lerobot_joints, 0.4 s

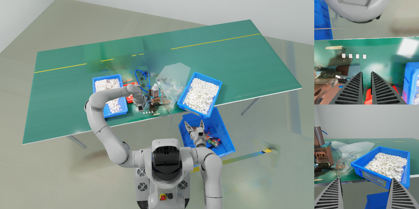R joints -129 2 8 -163 4 -16 6, 332 -256 172, 92 1 -38, 2 -100 2, 119. L joints -70 36 140 -103 8 -19 -46, 526 154 107, 19 -2 -98, -14 99 -4, 20. Camera -187 48 1417, 48 -2 -87, -5 -100 -1
{"right_j1.pos": -128.8, "right_j2.pos": 2.4, "right_j3.pos": 8.1, "right_j4.pos": -162.9, "right_j5.pos": 4.0, "right_j6.pos": -16.3, "right_j7.pos": 6.3, "right_grip.pos": 99, "left_j1.pos": -70.1, "left_j2.pos": 36.1, "left_j3.pos": 140.4, "left_j4.pos": -103.0, "left_j5.pos": 7.6, "left_j6.pos": -18.8, "left_j7.pos": -46.1, "left_grip.pos": 16}

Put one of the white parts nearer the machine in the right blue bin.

{"right_j1.pos": -128.8, "right_j2.pos": 2.4, "right_j3.pos": 8.1, "right_j4.pos": -162.9, "right_j5.pos": 4.0, "right_j6.pos": -16.3, "right_j7.pos": 6.3, "right_grip.pos": 99, "left_j1.pos": -60.5, "left_j2.pos": 22.1, "left_j3.pos": 134.2, "left_j4.pos": -90.4, "left_j5.pos": -0.4, "left_j6.pos": -20.6, "left_j7.pos": -49.9, "left_grip.pos": 18}
